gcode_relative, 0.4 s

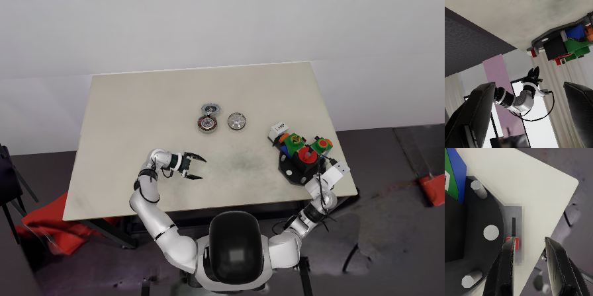R 269 -398 98, 37 -60 -71, -85 -53 1, 28. L 322 89 156, -6 -84 -54, 92 -26 30, 59. Camera -100 35 1049, 49 -3 -87, -5 -100 0

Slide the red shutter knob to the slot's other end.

T1 G91 G1 X-2.3 Y-18.7 Z10.9 A0.1 B0.0 C0.1 S28.0
T2 G91 G1 X0.0 Y0.0 Z0.0 A0.0 B0.0 C0.0 S60.0
